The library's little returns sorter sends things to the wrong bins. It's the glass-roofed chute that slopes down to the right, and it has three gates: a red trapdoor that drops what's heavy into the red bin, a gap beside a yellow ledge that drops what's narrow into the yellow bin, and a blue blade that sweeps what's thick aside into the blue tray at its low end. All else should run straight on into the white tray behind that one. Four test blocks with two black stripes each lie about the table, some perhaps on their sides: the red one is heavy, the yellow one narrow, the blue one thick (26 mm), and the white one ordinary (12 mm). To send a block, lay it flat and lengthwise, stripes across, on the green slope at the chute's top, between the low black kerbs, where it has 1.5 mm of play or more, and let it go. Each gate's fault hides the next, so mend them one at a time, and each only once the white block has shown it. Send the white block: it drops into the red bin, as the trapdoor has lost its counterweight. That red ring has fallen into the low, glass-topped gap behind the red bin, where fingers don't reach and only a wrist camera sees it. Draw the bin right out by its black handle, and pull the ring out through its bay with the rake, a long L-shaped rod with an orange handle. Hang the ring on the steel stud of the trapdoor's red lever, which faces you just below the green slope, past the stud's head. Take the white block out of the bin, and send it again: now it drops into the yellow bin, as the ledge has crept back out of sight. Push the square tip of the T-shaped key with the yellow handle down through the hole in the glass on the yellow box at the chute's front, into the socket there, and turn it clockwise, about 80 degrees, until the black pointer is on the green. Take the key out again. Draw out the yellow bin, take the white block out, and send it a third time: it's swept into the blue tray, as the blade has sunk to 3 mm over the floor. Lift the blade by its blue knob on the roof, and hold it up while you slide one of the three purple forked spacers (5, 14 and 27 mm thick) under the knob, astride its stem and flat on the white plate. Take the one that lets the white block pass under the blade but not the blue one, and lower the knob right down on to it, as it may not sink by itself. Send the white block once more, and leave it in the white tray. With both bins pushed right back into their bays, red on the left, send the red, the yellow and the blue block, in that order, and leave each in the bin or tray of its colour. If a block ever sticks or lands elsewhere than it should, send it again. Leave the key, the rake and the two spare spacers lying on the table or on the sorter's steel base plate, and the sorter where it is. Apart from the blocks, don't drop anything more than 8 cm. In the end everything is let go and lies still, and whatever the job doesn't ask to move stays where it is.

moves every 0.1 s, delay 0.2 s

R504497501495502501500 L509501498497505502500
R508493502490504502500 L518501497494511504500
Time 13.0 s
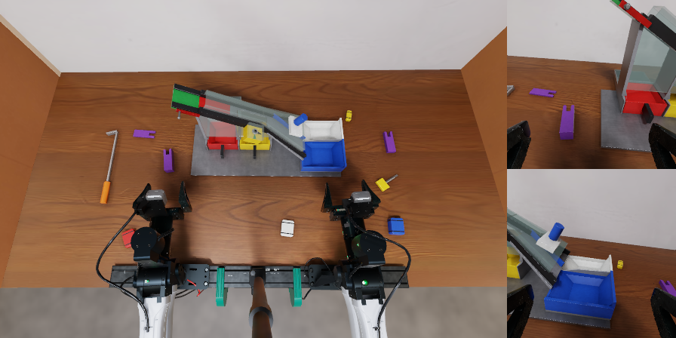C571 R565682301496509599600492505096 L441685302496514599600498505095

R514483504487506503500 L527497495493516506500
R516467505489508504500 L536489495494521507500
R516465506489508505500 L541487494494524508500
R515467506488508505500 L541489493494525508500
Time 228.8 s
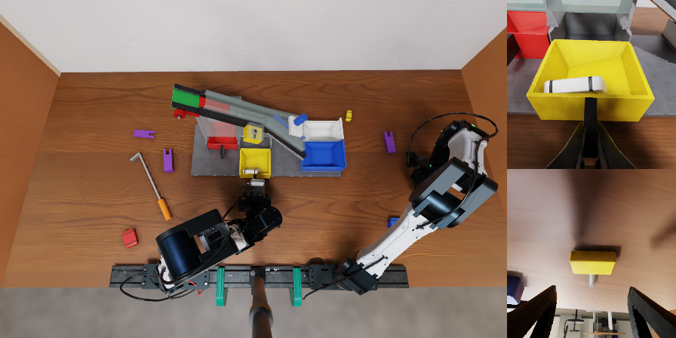C571 R643719300512587452597499524058 L504718313502537593600501498010

L499498501
L499498501
L499499501
L499499501
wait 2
L498491497
L497484493500500500491
L491475484497503501491
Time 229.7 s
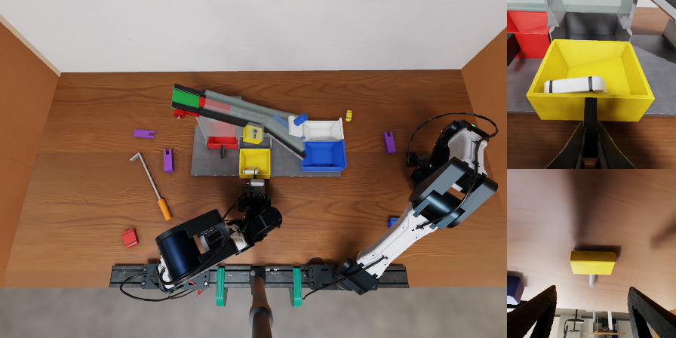C571 R643719300512587452597499524058 L503718312502537593600501498010

L489467478495506500491
L484462471493510499491
L484459468491513498491
L486462470490514498491
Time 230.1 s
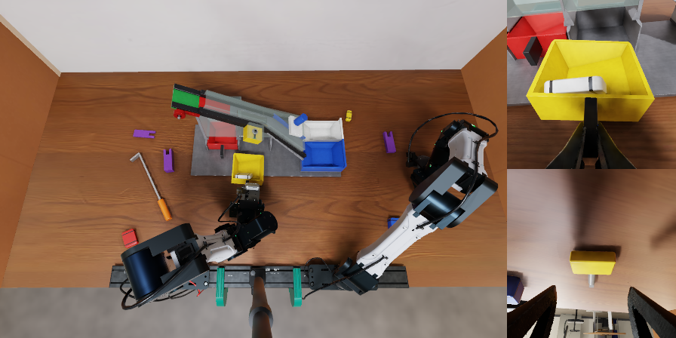C571 R643719300512587452597499524058 L497714307500543590599511495010

L489466474490514497491
L495473480492513497491
L494475480491514499491
L490474480490514501491
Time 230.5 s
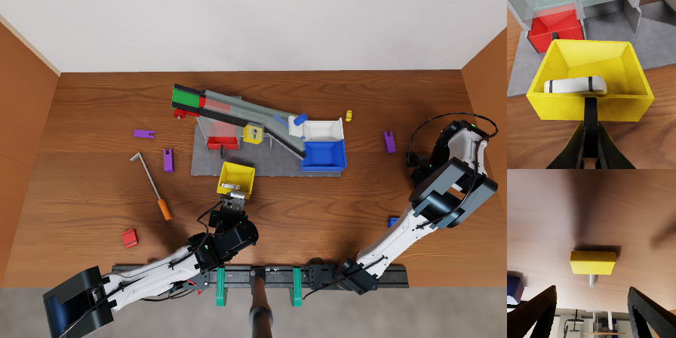C571 R643719300512587452597499524058 L486703294509557582597515479010

L497472486492512498491
L500464491493513495491
L496461490491515497491
L490464489489517500491
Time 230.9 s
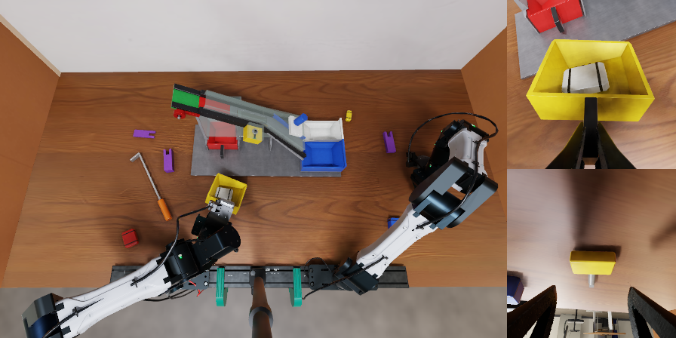C571 R643719300512587452597499524058 L477701286513569571592520465010

L492466490488520500491
L494470493488522500491
L495472495488525500491
L497476500488527499491
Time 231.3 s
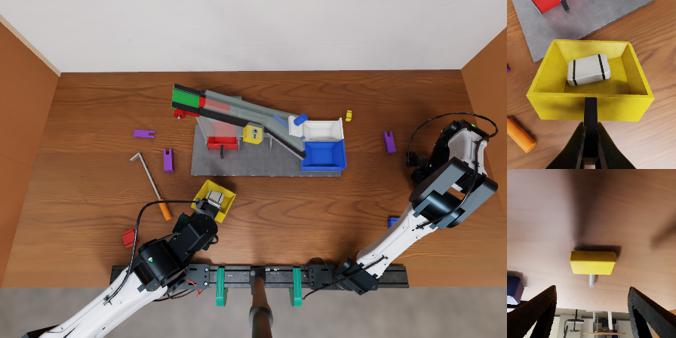C571 R643719300512587452597499524058 L468696281513579559587519456010

L499479504488529500491
L500483509489531499491
L500484514490531499491
L498486519491530498491
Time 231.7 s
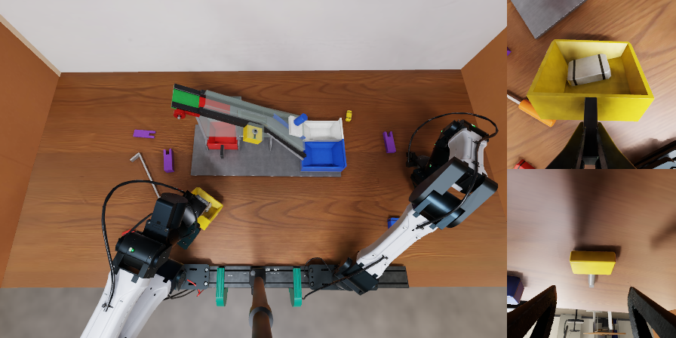C571 R643719300512587452597499524058 L457694279511592537578515440010

L496488523492529499491
L498490525492525500491
L501491526493521502491
L509491526494514506491
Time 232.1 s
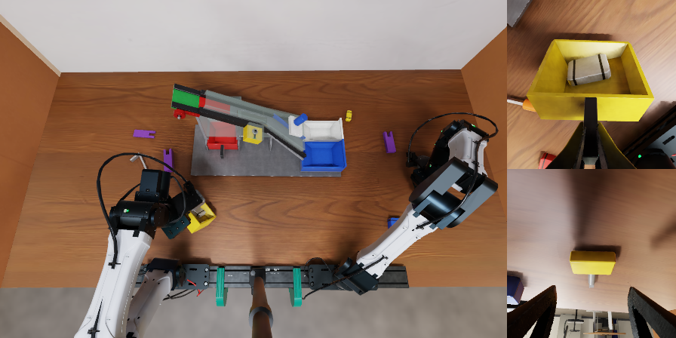C571 R643719300512587452597499524058 L451695281510599513561504421010

L513491524494509511491
L519491522494504513491
L519493521494499513491
L518495521496496512491
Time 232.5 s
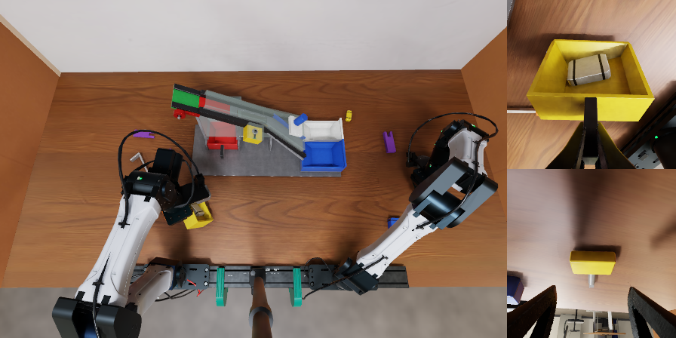C571 R643719300512587452597499524058 L453696286500600499546499411010

L517496519497494511491
L517497518498494511491
L517498517498495511491
L517498517498495510491
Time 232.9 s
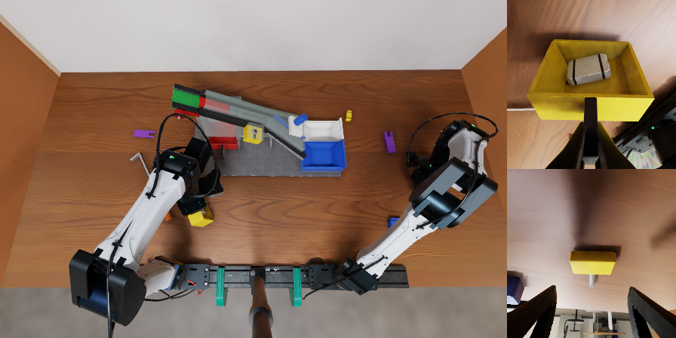C571 R643719300512587452597499524058 L457696289483598490544498410010

L516499515498495509491
L513498513500496505491
L510498510502496502491
L507496508502497499491
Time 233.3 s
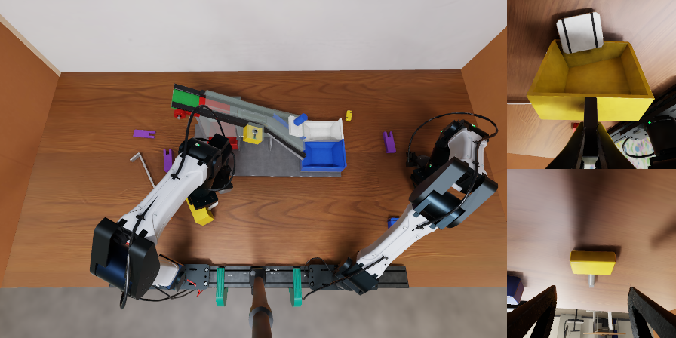C571 R643719300512587452597499524058 L461697292471594484545499411010

L507496507502497498491
L503494504504498493491
L498491501507498488491
L492488496510499482491
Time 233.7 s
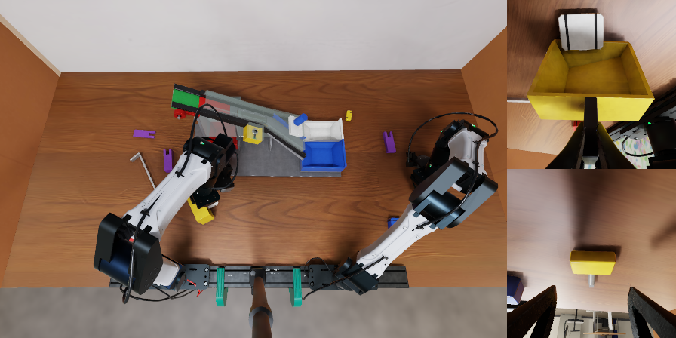C571 R643719300512587452597499524058 L461697292469594484546500411010

L487487490510499478491
L487490488509501477491
L491494489509503476491
L494497489509504475491
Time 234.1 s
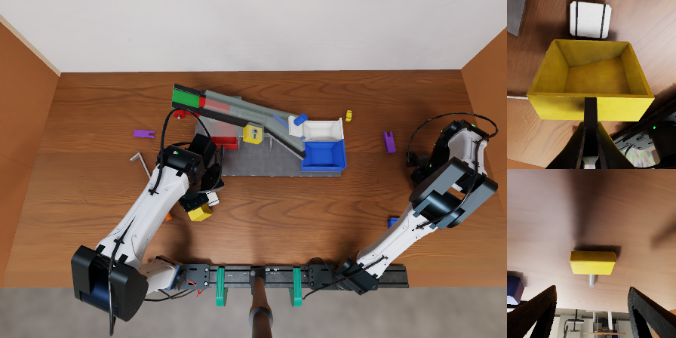C571 R643719300512587452597499524058 L456693291481598495550505413010

L496497489509505474491
L498497491510506473491
L500497493511507472491
L503499496513508472491
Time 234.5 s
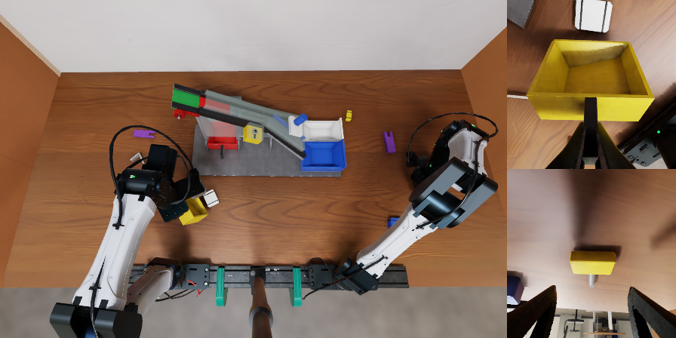C571 R643719300512587452597499524058 L449692288498600504552505415010

L506500498515509472491
L511499502513509477491
L513498505514509479491
L512497506514507479491
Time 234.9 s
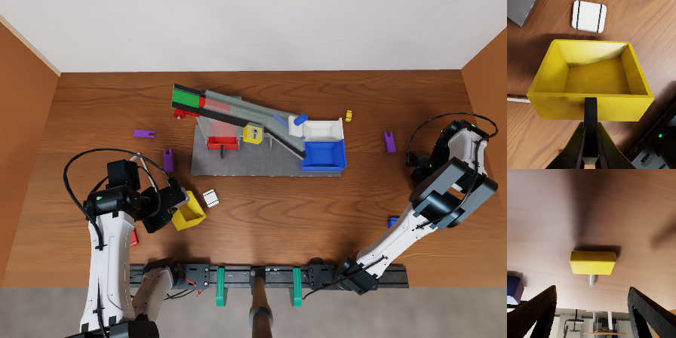C571 R643719300512587452597499524058 L443693283520597513554500416010

L509497505514506479491
L510495507513505482491
L511495507513505482491
L510497507513504481491
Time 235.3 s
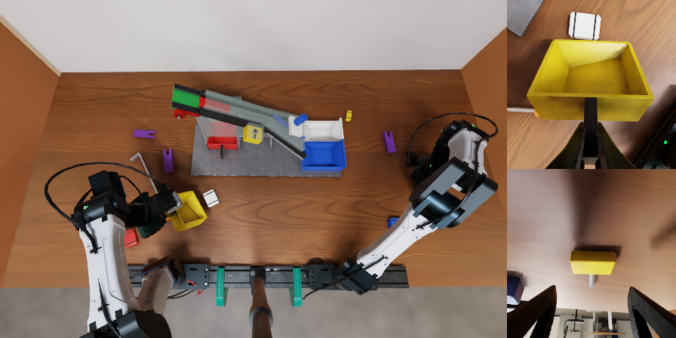C571 R643719300512587452597499524058 L441694282532593519551500414010

L509497506513503480491
L511495507511503483491
L512492509511503487491
L512491510510502489491
